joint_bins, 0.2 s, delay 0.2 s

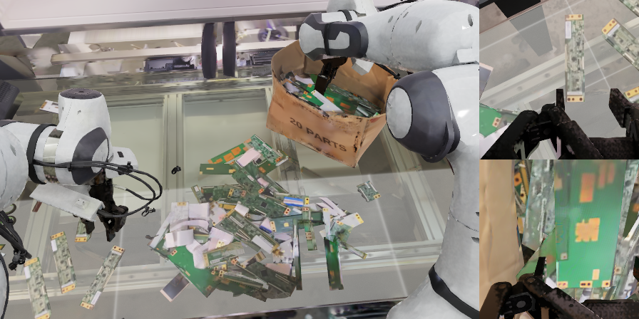R joints 2 35 1 -92 -1 128 -55, 693 -271 124, 0 0 -100, -84 55 0, 88. L joints -12 -12 10 -155 11 121 14, 295 326 131, -36 14 -92, 43 90 -3, 50. Camera -68 42 950, 54 -5 -84, -9 -100 0

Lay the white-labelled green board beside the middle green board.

128 119 128 139 128 108 128 255 128 128 128 128 128 128 128 145
